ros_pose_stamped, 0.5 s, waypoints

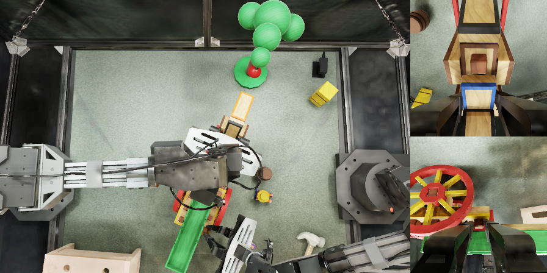R -117 -10 104, 25 61 -75, -92 39 1, 13. L 107 -55 209, 32 -15 -94, 37 93 -2, 31. Camera 14 -3 861, 15 1 -99, 1 -100 0
right_pose: {position: {x: -0.1174, y: -0.0101, z: 0.1037}, orientation: {x: -0.515, y: 0.782, z: 0.200, w: 0.290}}
right_gripper: {position: 0.0132}
left_pose: {position: {x: 0.1074, y: -0.0546, z: 0.2089}, orientation: {x: 0.186, y: 0.966, z: -0.042, w: 0.173}}
left_gripper: {position: 0.0307}

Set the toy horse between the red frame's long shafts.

right_pose: {position: {x: -0.1174, y: -0.0099, z: 0.1039}, orientation: {x: -0.514, y: 0.783, z: 0.200, w: 0.289}}
right_gripper: {position: 0.0000}
left_pose: {position: {x: 0.1122, y: -0.0537, z: 0.2028}, orientation: {x: 0.184, y: 0.967, z: -0.037, w: 0.171}}
left_gripper: {position: 0.0002}
